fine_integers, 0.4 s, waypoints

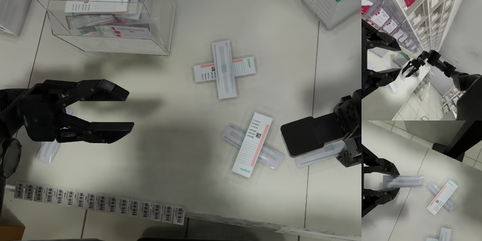R 321 -341 48, -1 5 -100, 95 32 1, 36. L 333 10 210, 1 -100 0, -71 -1 -71, 51. Camera 155 -198 856, 24 17 -95, 5 -98 -17
32117,-34105,4770,-18069,-25228,-611,3592,33262,972,21027,7378,-17539,17689,5110

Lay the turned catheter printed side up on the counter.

33501,-25492,9469,-14838,-23917,-6212,3132,33238,935,21001,7377,-17534,17673,5013
